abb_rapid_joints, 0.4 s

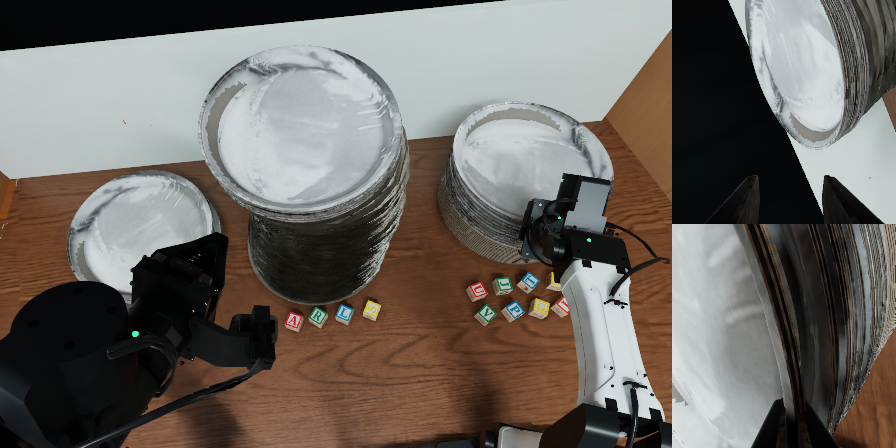R joints -19 85 72 -39 -2 90, 381 -374 212, 59 -18 -78, -74 25 -62, 7. L joints -34 76 130 -79 -10 100, 239 127 521, 84 -33 -42, -28 39 -88, 31. Camera 54 11 912, 46 -3 -89, -10 -99 -2
T_ROB_R: MoveAbsJ [-18.7,85.2,72.4,-38.8,-2.4,90.4], vmax, fine, tool0;
T_ROB_R: g_MoveTo 6.9;
T_ROB_L: MoveAbsJ [-34.0,75.8,130.1,-79.4,-9.8,100.0], vmax, fine, tool0;
T_ROB_L: g_MoveTo 30.9;

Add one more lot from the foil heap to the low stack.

T_ROB_R: MoveAbsJ [-18.8,82.2,75.2,-44.5,-2.6,90.4], vmax, fine, tool0;
T_ROB_R: g_MoveTo 19.5;
T_ROB_L: g_MoveTo 31.6;
